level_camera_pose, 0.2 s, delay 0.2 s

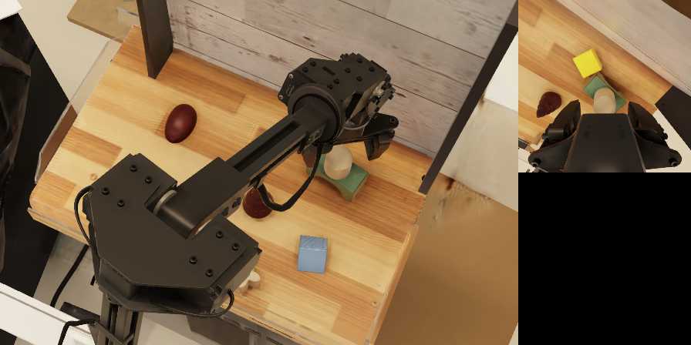R 84 784 327, 0 100 1, 99 -1 15, 56. Camera 864, 0 93 36, 100 0 0
R521696332500600501599499515056

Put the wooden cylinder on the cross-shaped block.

R521703331500600500599500514042
